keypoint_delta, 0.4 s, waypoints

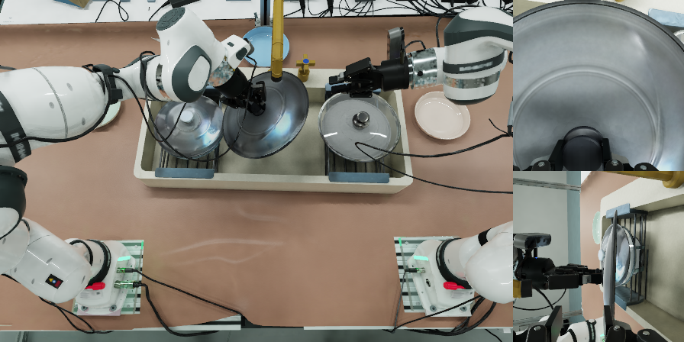R 192 680 466, -94 34 4, 34 94 -1, 42. L -12 771 457, 47 88 -2, 88 -47 -5, 38. Camera 1035, -2 95 32, 100 2 0

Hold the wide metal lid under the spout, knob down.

R500501501502503498498495498 L514493511471515502537480497
